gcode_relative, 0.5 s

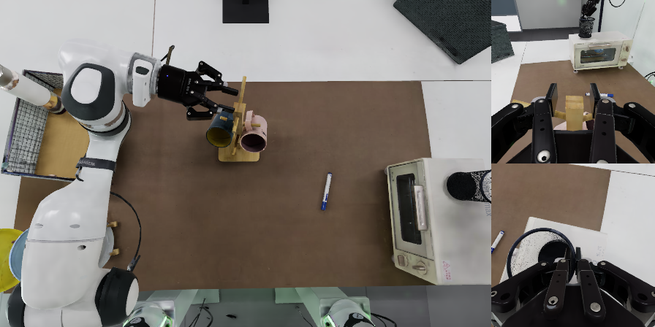R 512 -666 298, 51 16 -84, 21 -98 -5, 9. L 708 36 366, -19 -96 -23, -98 19 1, 41. Camera 479 12 882, 15 -1 -99, -2 -100 1

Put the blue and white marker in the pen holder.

T1 G91 G1 X1.4 Y-1.3 Z-0.2 A-0.2 B0.0 C0.0 S39.9
T2 G91 G1 X0.3 Y0.0 Z0.2 A0.0 B-0.1 C-0.2 S41.2
